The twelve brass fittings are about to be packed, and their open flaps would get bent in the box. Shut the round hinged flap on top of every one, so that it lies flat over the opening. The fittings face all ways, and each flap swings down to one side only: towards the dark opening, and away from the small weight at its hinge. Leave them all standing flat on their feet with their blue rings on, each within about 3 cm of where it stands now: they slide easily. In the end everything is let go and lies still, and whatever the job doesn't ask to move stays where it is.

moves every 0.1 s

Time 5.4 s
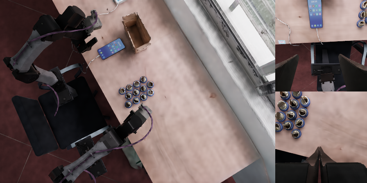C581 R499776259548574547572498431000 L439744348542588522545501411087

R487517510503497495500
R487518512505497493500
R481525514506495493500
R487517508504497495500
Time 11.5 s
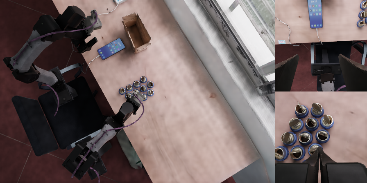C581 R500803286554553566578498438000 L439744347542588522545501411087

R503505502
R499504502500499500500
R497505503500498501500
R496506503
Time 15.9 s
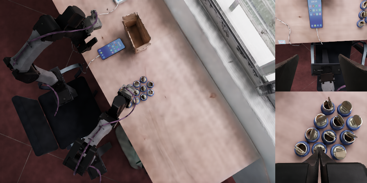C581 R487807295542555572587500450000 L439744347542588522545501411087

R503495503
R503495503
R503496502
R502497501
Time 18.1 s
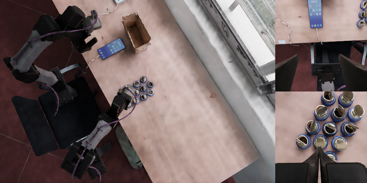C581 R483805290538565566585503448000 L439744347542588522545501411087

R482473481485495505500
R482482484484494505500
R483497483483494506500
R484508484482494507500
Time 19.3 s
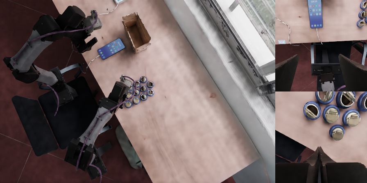C581 R472804284515593533591500458000 L439744347542588522545501411087

R507501526501496498500
R506501526501496499500
R505502525501496499500
R504503521501497499500
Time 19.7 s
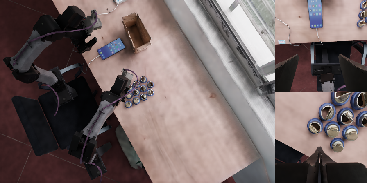C581 R476804294516592536591500459000 L439744347542588522545501411087

R503502517501497499500
R502502514500497499500
R501502511
R500503508
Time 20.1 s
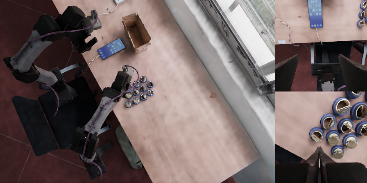C581 R477804299517591538592500460000 L439744347542588522545501411087

R499503505
R497505503499499500500
R496507503
R496509504499501501500
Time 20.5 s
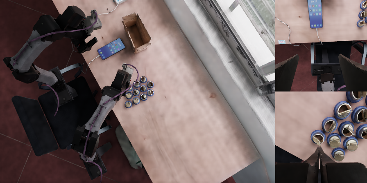C581 R477804301516591538592500461000 L439744347542588522545501411087

R497510502
R498508501
R498504500
R498503500
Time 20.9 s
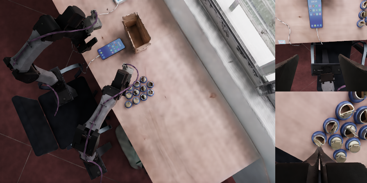C581 R476806301516591538592500460000 L439744347542588522545501411087

R498503500
R499503499
R499503499
R500502499
R500502499
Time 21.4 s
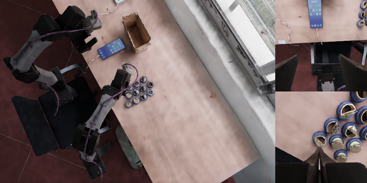C581 R476806302516591537592501460000 L439744347542588522545501411087

hold
hold
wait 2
R501508499497497500500
R501516498495495500500
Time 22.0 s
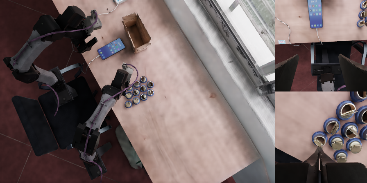C581 R476808301516592536592500460000 L439744347542588522545501411087

R504516500494490498500
R506512503495486496500
R506514504495484496500
R507512505495484496500
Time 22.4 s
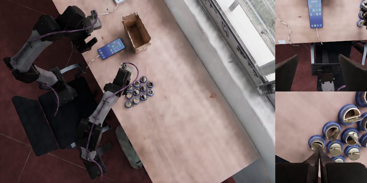C581 R478813302515593532595495470000 L439744347542588522545501411087

R507512507496486497500
R505515506496489498500
R502488502501493498500
R500463497505495497500
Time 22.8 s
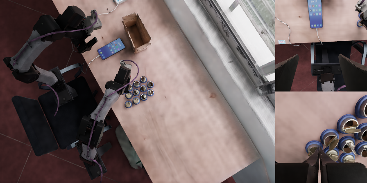C581 R479814304514594532597492479000 L439744347542588522545501411087

R508461485507504498500
R518460476510512499500
R516473476508513500500
R518489475508515501500
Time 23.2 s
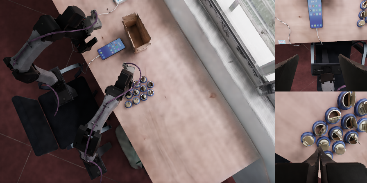C581 R484804300520590539595492470000 L439744347542588522545501411087

R515497478510515501500
R513504489509515502500
R511506501509513503500
R507510508507511503500
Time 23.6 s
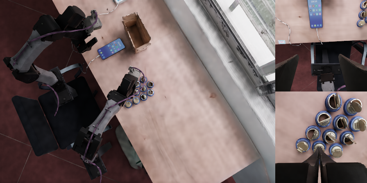C581 R488805300526586545591495458000 L439744347542588522545501411087

R504515503504508504500
R499516500501505505500
R497510500500502504500
R496505502
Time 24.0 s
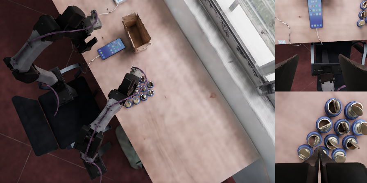C581 R489807303527584547588499452000 L439744347542588522545501411087

R496502505501500502500
R497499507
R497496510503499500500
R497494511503498500500
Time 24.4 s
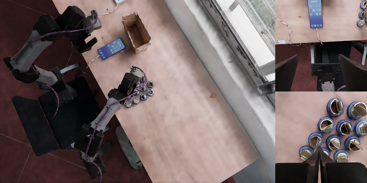C581 R488808304526584547588499452000 L439744347542588522545501411087

R498494510
R499495507
R499497505
R499498503
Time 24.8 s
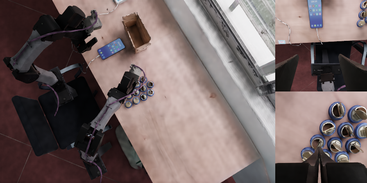C581 R488807306526583548588499453000 L439744347542588522545501411087

R499498502
R499497502
R499497502
R499497502
R499498501
hold
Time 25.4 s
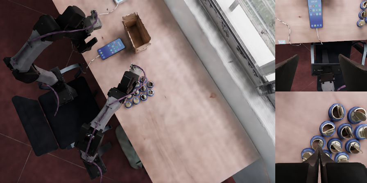C581 R488807307527583549588499453000 L439744347542588522545501411087

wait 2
R497505501501505504500
R496511503501510508500
R495514504502514510500
R494514504503516512500
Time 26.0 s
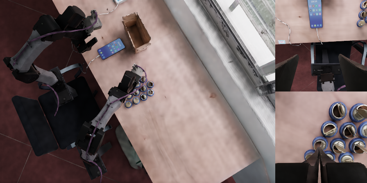C581 R488808308526584548583506445000 L439744347542588522545501411087

R494515503503518513500
R493518503502520514500
R495524502500516512500
R496527500498512509500
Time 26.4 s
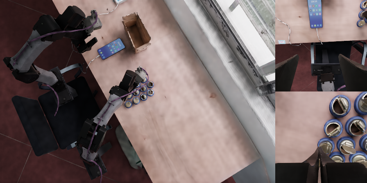C581 R486812309524585546572516433000 L439744347542588522545501411087

R497495499502507504500
R498463498506504499500
R503463483505500495500
R509463473506497490500
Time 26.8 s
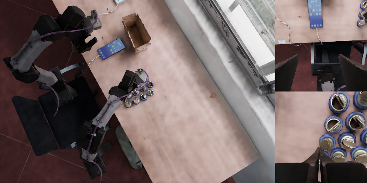C581 R485807308525584547569519430000 L439744347542588522545501411087

R511477459503495488500
R511493461500496491500
R510500458499494488500
R508501456501491484500
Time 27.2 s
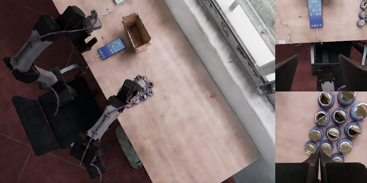C581 R488804297531580552574514434000 L439744347542588522545501411087

R505499457500491484500
R506498456500490483500
R505499455499490481500
R512507475501493483500
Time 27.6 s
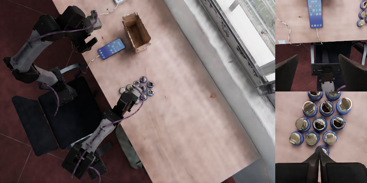C581 R489803286539571558581504441000 L439744347542588522545501411087

R518513500504495486500
R522520515505498489500
R515529506500499495500
R512520503500500496500
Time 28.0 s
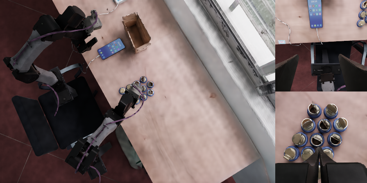C581 R495805293545561566583499444000 L439744347542588522545501411087

R513506505502501495500
R514498506504501495500
R514497506503501495500
R514495506503501495500
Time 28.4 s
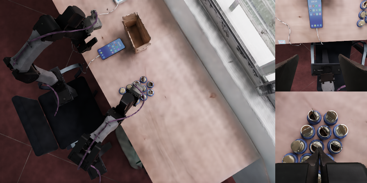C581 R498805297547556568583499444000 L439744347542588522545501411087

R509496506502501497500
R504499504502500498500
R501501504
R499502504501500500500
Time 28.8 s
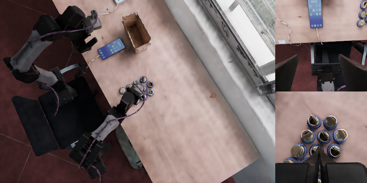C581 R499805299548553570583499444000 L439744347542588522545501411087

R497504504
R495502506501500501500
R497501505
R500499503
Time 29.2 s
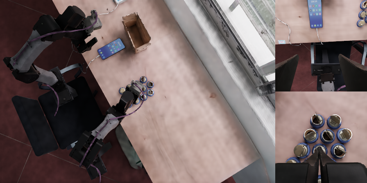C581 R498806300546555570583500445000 L439744347542588522545501411087

R502499501
R502498501
R502498501
R502498501
R502498501
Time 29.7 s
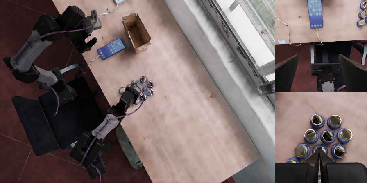C581 R498806300546554570583500445000 L439744347542588522545501411087

hold
hold
hold
R502507500497498498500
R503514500494496496500
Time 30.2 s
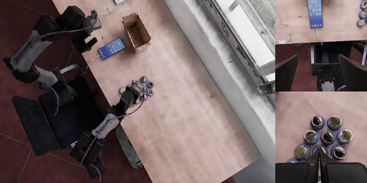C581 R498806301546554570583500445000 L439744347542588522545501411087

R499506497496499500500
R495495495500502504500
R492506491498505509500
R489519488496506512500
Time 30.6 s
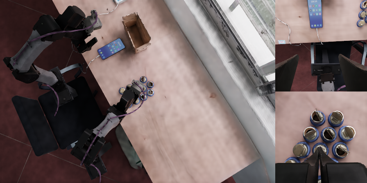C581 R497810300545559568583502444000 L439744347542588522545501411087

R491522489496505511500
R493523491496504509500
R495495493500502503500
R496466494504501499500
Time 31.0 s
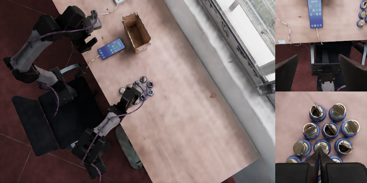C581 R495812299543562565580506441000 L439744347542588522545501411087

R509460487504502496500
R524458484505504492500
R532468478502505491500
R528480479499504493500
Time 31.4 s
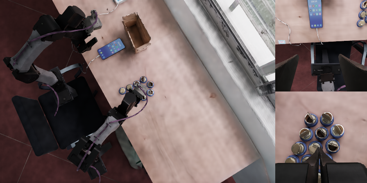C581 R501802295549557566578505438000 L439744347542588522545501411087

R522495478497503495500
R519508476495503496500
R519518472494503496500
R513522475494502498500
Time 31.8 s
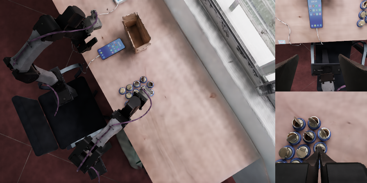C581 R508801292554554564576501435000 L439744347542588522545501411087

R511518486496501498500
R513506500500500496500
R508503504
R502504503499499500500
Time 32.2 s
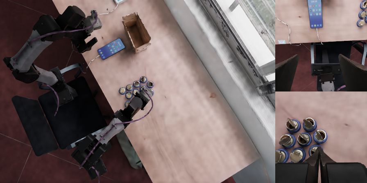C581 R511804291556553564575499434000 L439744347542588522545501411087

R499503503
R498502504500499501500
R496504504
R494506505
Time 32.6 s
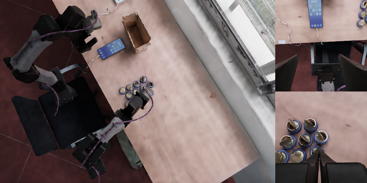C581 R511805293555553564576499435000 L439744347542588522545501411087

R495504504500499502500
R498501502
hold
hold
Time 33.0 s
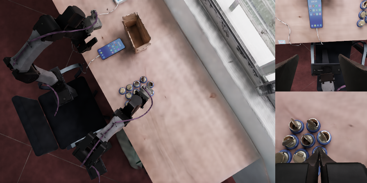C581 R510805294555553565576500435000 L439744347542588522545501411087

hold
R499502499
R500502499
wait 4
R498509496498501502500
R496518494495501504500
R495509494498501504500
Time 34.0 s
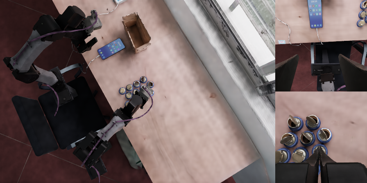C581 R509807293554556563576500435000 L439744347542588522545501411087

R495495496501502503500
R492507493499503507500
R489519490497504510500
R491520492497504509500
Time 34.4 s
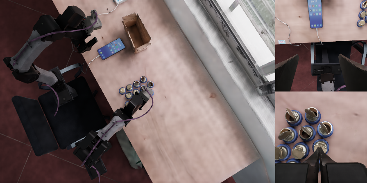C581 R507811291551562560574504433000 L439744347542588522545501411087

R493522494497503507500
R496493496501502502500
R497465497505501497500
R497465504499495495500
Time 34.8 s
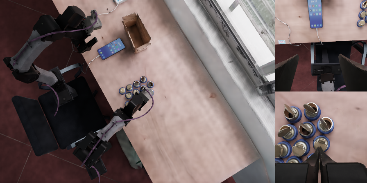C581 R506810290550564559573506432000 L439744347542588522545501411087

R500468514493489493500
R505480525494489493500
R507488528498490493500
R506500523498493495500
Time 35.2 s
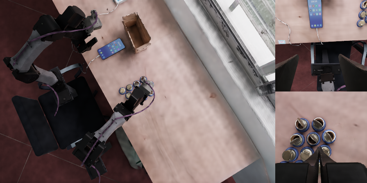C581 R508803297548563561578501437000 L439744347542588522545501411087

R503504518498495497500
R503500516499496497500
R503498514500497497500
R502498512500497497500
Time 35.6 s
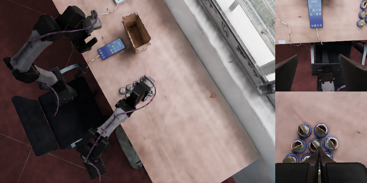C581 R510804302547563561580499440000 L439744347542588522545501411087

R500500508500497498500
R499502507500498499500
R498503508501499500500
R498504509
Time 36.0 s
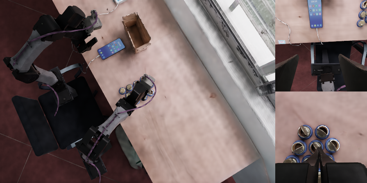C581 R510805304546564561580499440000 L439744347542588522545501411087

R497503508502500500500
R498500507
R499498505
R499498504
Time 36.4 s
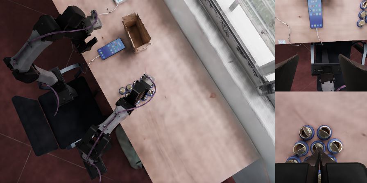C581 R509806305546564562580500440000 L439744347542588522545501411087

R499498504
R499498504
R499499502
hold
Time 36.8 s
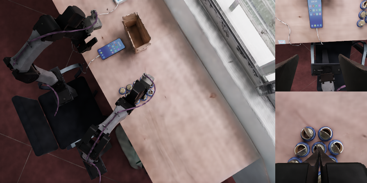C581 R509805306546563563580500441000 L439744347542588522545501411087

hold
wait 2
R500508499499501502500
R499515499498501503500
R496517498499505508500
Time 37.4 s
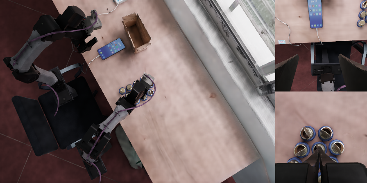C581 R509807306546563562580501440000 L439744347542588522545501411087

R493515496501509512500
R490518494502511515500
R489520494502512517500
R490523494500510515500
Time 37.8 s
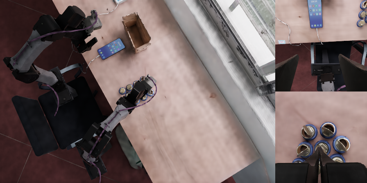C581 R507811305544567560573512432000 L439744347542588522545501411087

R492525494498508512500
R495495496501505506500
R496466496505503500500
R504456478496500499500
